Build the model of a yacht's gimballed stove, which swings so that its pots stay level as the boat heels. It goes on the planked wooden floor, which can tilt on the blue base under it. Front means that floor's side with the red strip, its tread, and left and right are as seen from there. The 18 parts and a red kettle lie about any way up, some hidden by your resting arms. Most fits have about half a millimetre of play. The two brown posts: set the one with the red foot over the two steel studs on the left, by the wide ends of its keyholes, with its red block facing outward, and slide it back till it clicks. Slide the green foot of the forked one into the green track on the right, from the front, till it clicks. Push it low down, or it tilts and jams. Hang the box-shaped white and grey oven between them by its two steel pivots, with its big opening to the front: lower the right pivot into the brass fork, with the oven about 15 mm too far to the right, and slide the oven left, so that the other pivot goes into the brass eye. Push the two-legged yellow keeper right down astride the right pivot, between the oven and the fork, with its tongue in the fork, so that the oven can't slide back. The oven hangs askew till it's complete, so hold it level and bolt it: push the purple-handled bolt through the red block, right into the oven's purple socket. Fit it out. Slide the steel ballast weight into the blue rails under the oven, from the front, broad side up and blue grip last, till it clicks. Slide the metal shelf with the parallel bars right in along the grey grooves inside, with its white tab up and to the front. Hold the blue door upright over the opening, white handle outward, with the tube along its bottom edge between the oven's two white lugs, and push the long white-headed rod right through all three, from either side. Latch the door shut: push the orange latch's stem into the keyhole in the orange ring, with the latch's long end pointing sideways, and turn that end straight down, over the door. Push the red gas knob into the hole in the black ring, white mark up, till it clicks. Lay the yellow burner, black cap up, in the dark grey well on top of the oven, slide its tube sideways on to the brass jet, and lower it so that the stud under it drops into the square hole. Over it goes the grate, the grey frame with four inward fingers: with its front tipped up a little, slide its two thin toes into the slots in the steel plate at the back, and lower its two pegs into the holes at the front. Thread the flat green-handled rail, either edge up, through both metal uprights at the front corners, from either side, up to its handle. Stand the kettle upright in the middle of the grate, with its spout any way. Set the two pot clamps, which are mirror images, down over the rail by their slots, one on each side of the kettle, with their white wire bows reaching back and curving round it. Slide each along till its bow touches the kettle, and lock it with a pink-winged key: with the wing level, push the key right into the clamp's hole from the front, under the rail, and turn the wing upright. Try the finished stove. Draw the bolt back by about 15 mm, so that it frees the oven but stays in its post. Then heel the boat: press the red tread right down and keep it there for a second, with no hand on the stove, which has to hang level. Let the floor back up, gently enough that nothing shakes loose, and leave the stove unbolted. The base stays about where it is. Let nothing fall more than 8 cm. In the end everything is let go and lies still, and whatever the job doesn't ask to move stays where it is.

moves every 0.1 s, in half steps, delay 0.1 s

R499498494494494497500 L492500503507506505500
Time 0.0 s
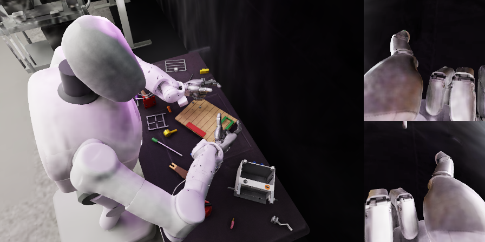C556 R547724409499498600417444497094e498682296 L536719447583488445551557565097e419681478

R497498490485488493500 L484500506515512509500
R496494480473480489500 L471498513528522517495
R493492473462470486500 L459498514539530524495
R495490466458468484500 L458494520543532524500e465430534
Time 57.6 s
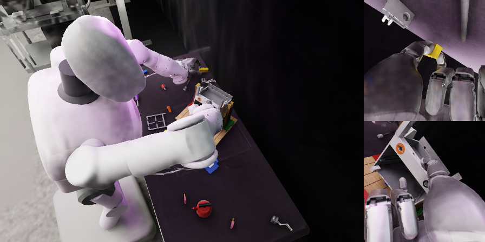C556 R524717423490520598517404521045e503627328 L525756522559579518482491598012e441674467

L490472499
L496492502
hold
hold
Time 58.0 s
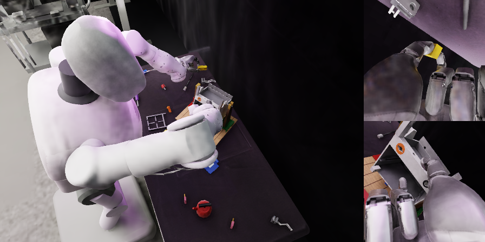C556 R524717423490520598517404521045e503627328 L523752522559579519481491598012e440667471

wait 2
L506496495e502498500
L519490486502508500490e504494498
L536480472502518500490e506488497
L550468457504526500490e508482499
L565456444506532499490e510478497
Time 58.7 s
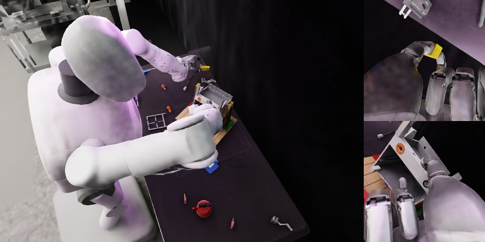C556 R524717423490520598517404521045e503627328 L529749518560578515490489599012e441665471

L575448428506540499490e512474495
L580438414510546499490e514468495
L579430400514550501490e514464495
L576424388516554500490e513458493
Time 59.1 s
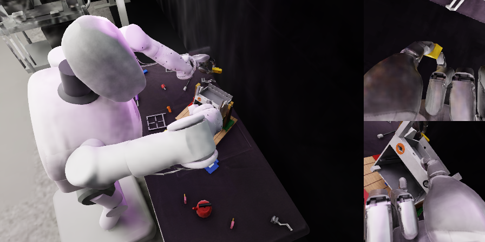C556 R524717423490520598517404521045e503627328 L544737501563578500521482596012e443659470

L571418379518558502490e513456491
L562416371522562504490e513452491
L548414369526564503490e511450489
L533416366532562503490e509446487
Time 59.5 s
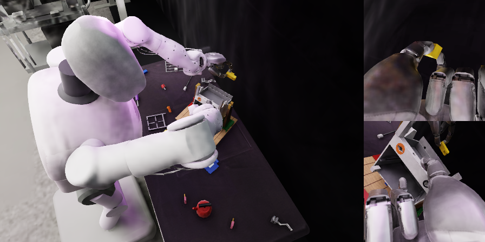C556 R524717423490520598517404521045e503627328 L558719475558580485561470573012e446649468

L522418369536562503490e509446485
L508422377541562504490e506446483
L497428388545558506490e504444483
L488434399549554505490e502444482
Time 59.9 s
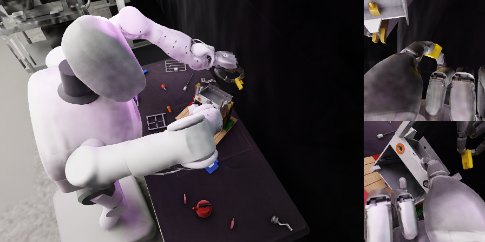C556 R524717423490520598517404521045e503627328 L561703448548587485586457527012e447638465

L482438413551550505490e498444480
L477440430553546503490e496446480
L477444444554542501490e494448480
L478446456554536501490e492450479
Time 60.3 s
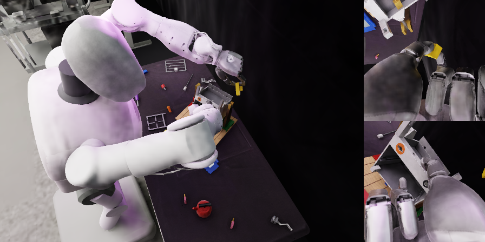C556 R524717423490520598517404521045e503627328 L557690431543590504588459477012e447626461

L479446468554530499490e490452479
L480446478554526497490e488456479
L483446486552522497490e488460481
L487446489548518495490e488464481
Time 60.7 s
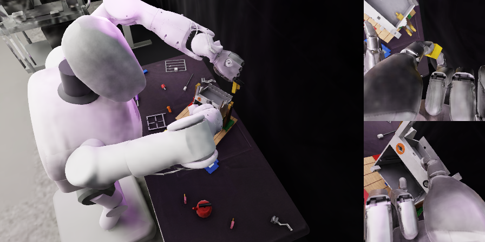C556 R524717423490520598517404521045e503627328 L553678426547583530579475445012e445616457

L489450493542514494490e488468483
L492454497536510495490e489472485
L494458499531508493490e491476487
L496466498525506494490e491480489
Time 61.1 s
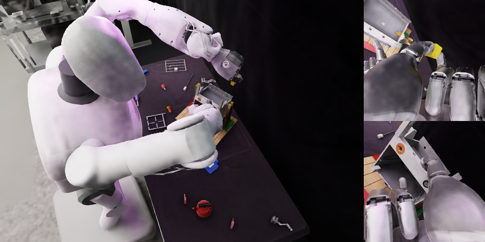C556 R524717423490520598517404521045e503627328 L551668425554569548573491432012e443610453

L496474498518504496490e495486492
L498486498510502497490e498492496
L500496500e500498498
L500500500
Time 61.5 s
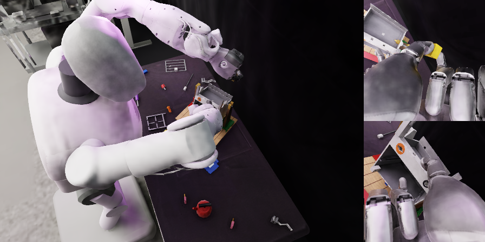C556 R524717423490520598517404521045e503627328 L550664425557561554571496429012e441607452

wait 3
L500516500
L500534500
L498570500
L500596500
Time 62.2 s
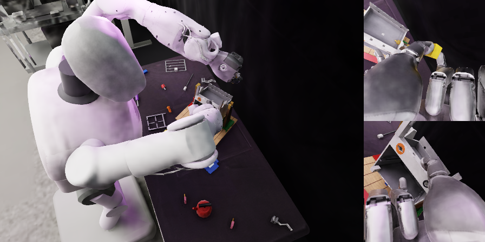C556 R524717423490520598517404521045e503627328 L550669425558561554571496429012e443609452

L500606498
L498604498
L498594498
L500584498
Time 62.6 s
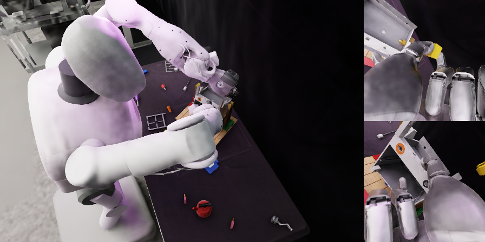C556 R524717423490520598517404521045e503627328 L550690425558561555571496430012e448617453

L500546498
L498514500
L500500500
hold
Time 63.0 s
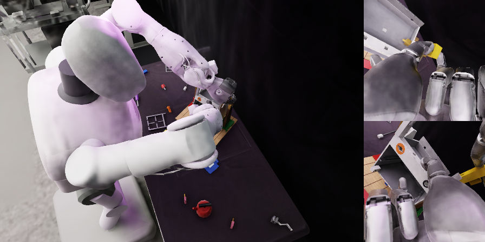C556 R524717423490520598517404521045e504627327 L550698425557561555571496429012e451622453

R504498482502490504500
R511498465507482505500
R535498444506486499500
R551500429503488494500
R559500450507494489513
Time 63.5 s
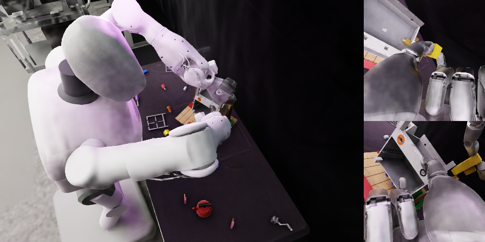C556 R529717414480516597516403520045e504628323 L550698425557561554571496429012e451622453

R558504476509500489513
R560506492513500489515
R564504502519498488510
R576494513531498485507
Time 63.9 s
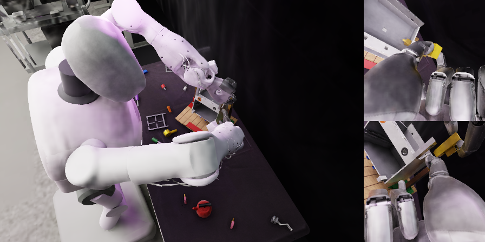C556 R542717409479510597507401512063e506633320 L550698425558561554571496429012e451622453

R584486518538498480500
R569474528548496479500
R552464537556496479500e506594520
R531470529541498484500e502572516
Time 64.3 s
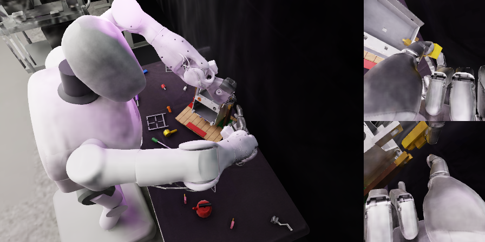C556 R557712414476482595492402479067e509648322 L550698425558561554571496429012e451622453

R516480517525500490500
R507488509514500495500
hold
hold
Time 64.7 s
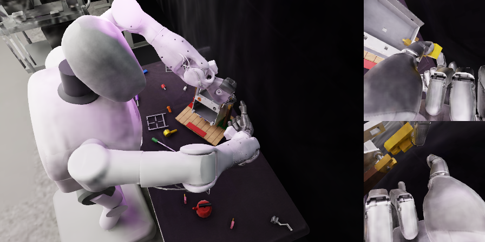C556 R561709417474468591486408463067e509657325 L550698425558561554571496429012e451622453

hold
L500504500498502498490
L502506500496504496490
L502508500496504496490
L500508500
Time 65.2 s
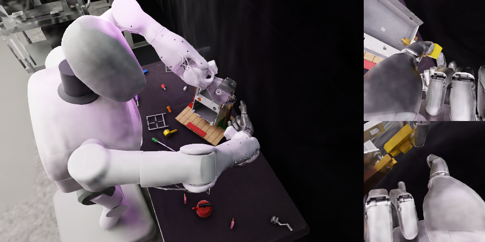C556 R561709417474468591486408463067e509657325 L550699425560561552569494428012e450623454

L498508500
L500508500
L500506500
L500506500
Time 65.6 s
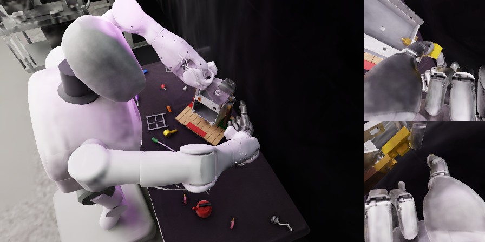C556 R561709417474468591486408463067e509657325 L550700425560561551569493428012e451623454

L500506500
L500508498
L500506498
hold
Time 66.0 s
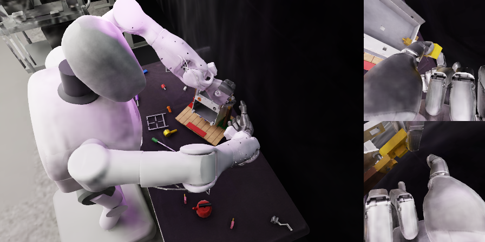C556 R561709417474468591486408463067e509657325 L550702425560561551569493428012e451624454

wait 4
L500500502
L500504502
L500506500
L500506500
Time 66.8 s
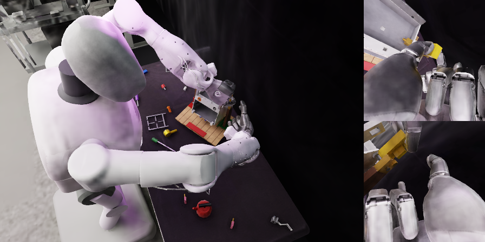C556 R561709417474468591486408463067e509657325 L550702425560561551569493428012e451624454

L500506500
L500508500
L500506500
L500506500
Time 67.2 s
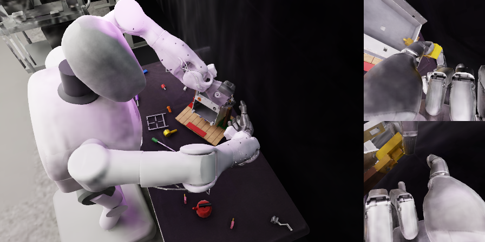C556 R561709417474468591486408463067e509657325 L550704425560561552569493428012e451625454

L500506498
L500506498
L500506500
hold
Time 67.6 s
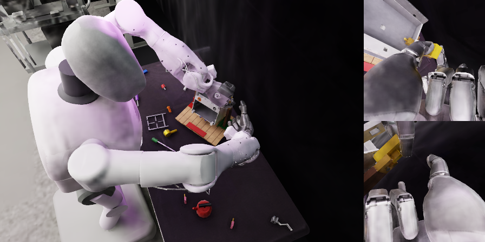C556 R561709417474468591486408463067e509657325 L550705425560561551569493428012e452626454

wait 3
L500502500
L500506500500498500491
L500508500
L500508500
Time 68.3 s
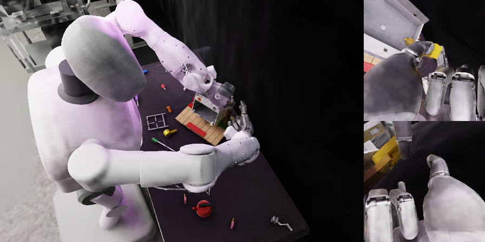C556 R561709417474468591486408463067e509657325 L550706425560561552569493428012e452626454

L500506500498498500491
L500506500
L500504500
hold
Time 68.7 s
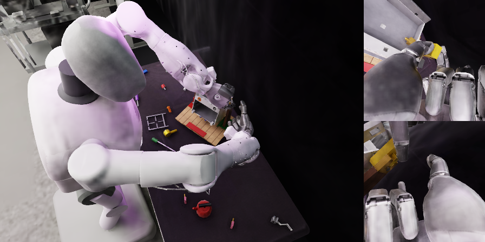C556 R561709417474468591486408463067e509657325 L550707425560561552570492429012e453627454

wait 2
L500498500500500500528
L500494500500500500528
L500474502500500500519
L499458506
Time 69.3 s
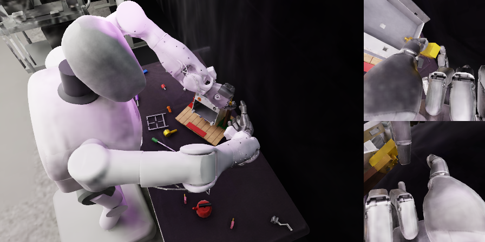C556 R561709417474468591486408463067e509657325 L550706424560561552570492429033e452627454

L501456508
L501458506
L500476502
L500494502
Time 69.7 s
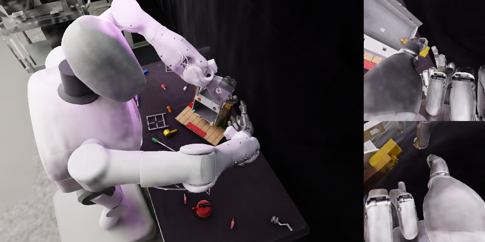C556 R561709417474468591486408463067e509657325 L550698425560561552570492429034e450622455

hold
hold
L481500508498496504500
L465498515497494506500
L437494530491488509500
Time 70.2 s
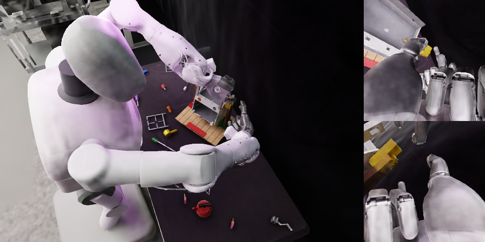C556 R561709417474468591486408463067e509657325 L548697426558563552571493430034e447621457

L411492541487482513500
L404490545487482515500
L404492545487482515500
L404492545485482513500
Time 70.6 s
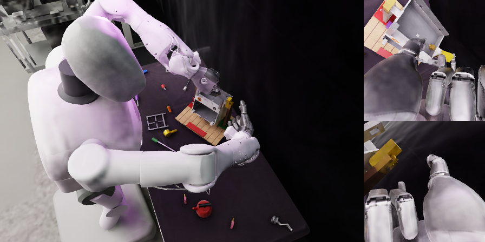C556 R561709417474468591486408463067e509657325 L529696434544573552579495439034e436616466

L404490543485482513500
L404492545487482515500
L404494545487482515500
L404504543483480514500
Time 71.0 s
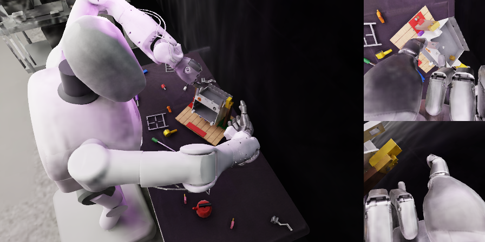C556 R561709417474468591486408463067e509657325 L508695444529582549587499451034e418615476

L404512541483480512500
L408528541481480510500
L411540539478478506500
L419554536478478504500e399588534
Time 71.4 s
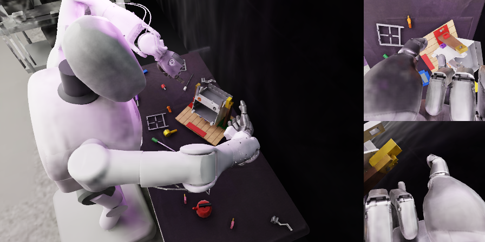C556 R561709417474468591486408463067e509657325 L487700452514590541594501465034e398622484

L425562533478480502500e398604524
L425570533476480502500
L427570531476478500500
L426570529476478500500
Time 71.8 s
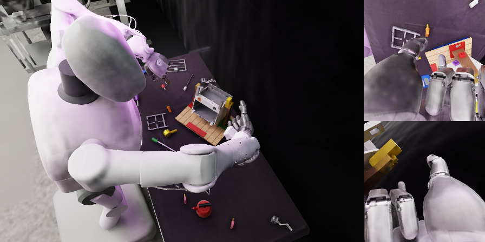C556 R561709417474468591486408463067e509657325 L471713460507596527598499479034e376642487

L426570529476478502500
L427570531476478502500
L427572531478478500500e427532447
L425572531478478500500e442498457
